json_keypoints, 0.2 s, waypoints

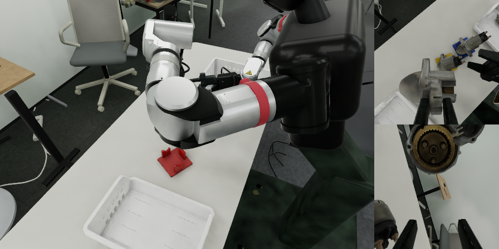R 381 -22 289, 87 47 -15, 31 -29 90, 55. L 407 123 406, 26 -30 -92, -66 -75 6, 17. Camera 41 691 913, 31 -61 -73, -89 -45 0
{"right": {"points": [276.8, -78.9, 307.5, 369.4, -11.7, 255.5, 392.9, -33.3, 323.1]}, "left": {"points": [376.4, 158.4, 516.3, 395.1, 109.1, 406.9, 419.3, 136.5, 404.8]}}

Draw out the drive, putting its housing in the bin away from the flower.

{"right": {"points": [278.1, -54.2, 312.5, 365.3, 26.5, 271.4, 376.7, 16.8, 344.6]}, "left": {"points": [376.3, 158.6, 516.1, 400.4, 115.3, 406.3, 413.8, 130.5, 405.1]}}
